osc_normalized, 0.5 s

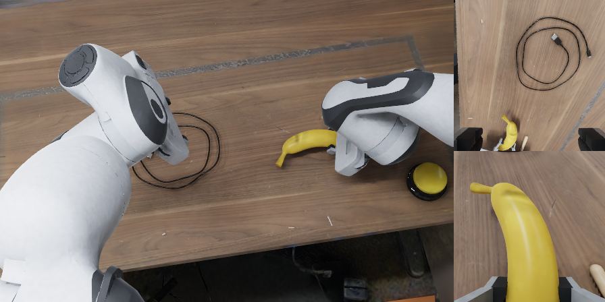R 510 -257 50, 12 41 -90, 95 -30 -1, 34. L 512 85 241, 10 -41 -91, 97 24 0, 78. Camera 27 65 1136, 41 -7 -91, -17 -99 0

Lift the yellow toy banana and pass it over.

[0.064, 0.523, 0.335, 0.003, -0.012, 0.020, 0.28, 0.000, 0.000, 0.000, 0.000, 0.000, 0.000, -1.00]
